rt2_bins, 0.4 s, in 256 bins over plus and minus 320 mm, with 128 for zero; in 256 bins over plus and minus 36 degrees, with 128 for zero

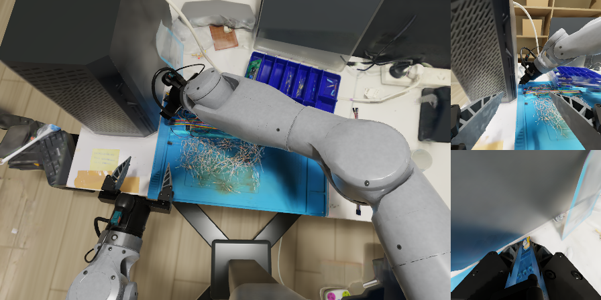R 522 243 14, 38 52 -76, 81 -59 0, 11. L 298 250 135, 95 -14 -27, -14 -99 1, 83. Camera 167 90 743, 27 -1 -96, 2 -100 1

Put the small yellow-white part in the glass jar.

0 128 128 139 129 129 128 239 128 128 128 128 128 128 0
